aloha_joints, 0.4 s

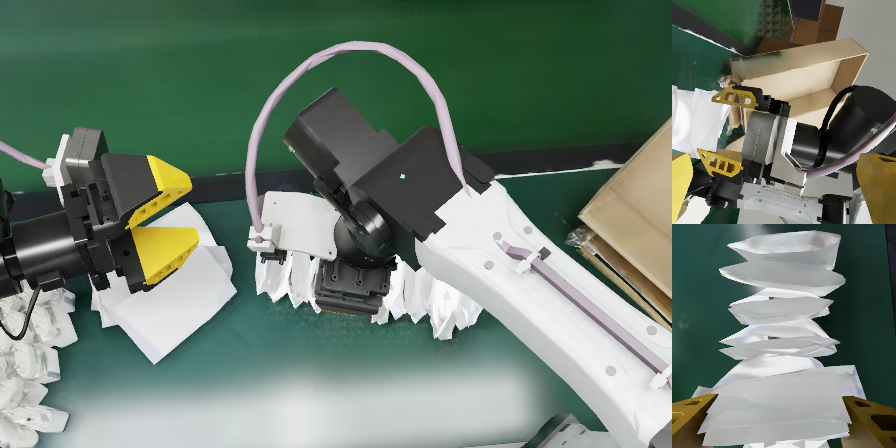R joints 36 88 72 -66 -9 -41, 226 -12 137, 3 23 -97, 98 -21 -2, 57. L joints 20 87 62 -86 79 11, 258 128 233, 27 -94 -19, 21 -13 97, 85. Camera 59 9 804, 30 -3 -95, -9 -100 0
[0.343, 1.510, 1.089, -1.503, 1.377, 0.185, 0.90, 0.627, 1.530, 1.265, -1.150, -0.164, -0.715, 0.61]

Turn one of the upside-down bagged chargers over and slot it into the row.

[0.343, 1.510, 1.089, -1.502, 1.377, 0.185, 0.91, 0.631, 1.517, 1.154, -1.026, -0.160, -0.697, 0.54]
